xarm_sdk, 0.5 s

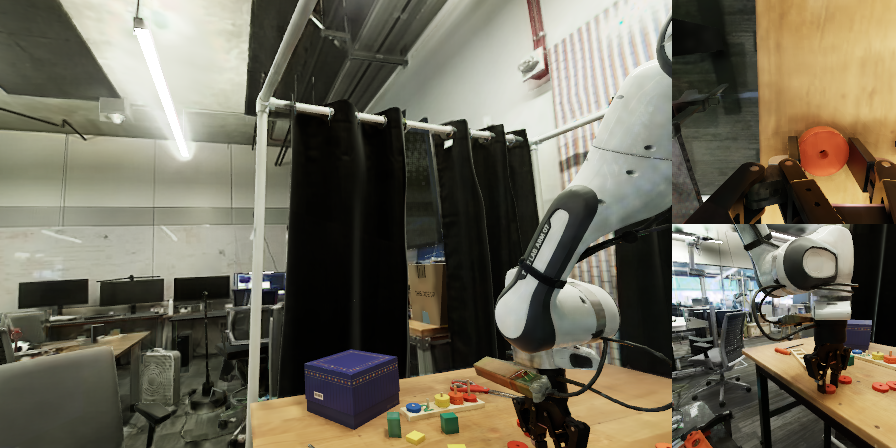R 390 -84 13, 0 1 -100, 99 -15 0, 36. Camera -44 499 369, 91 -40 14, -40 -92 -5
arm.set_servo_cartesian([389.7, -84.4, 13.4, 179.9, -0.6, 81.7])
arm.set_gripper_position(368)

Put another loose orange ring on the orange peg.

arm.set_servo_cartesian([393.9, -86.3, 40.4, 180.2, -0.2, 81.7])
arm.set_gripper_position(0)
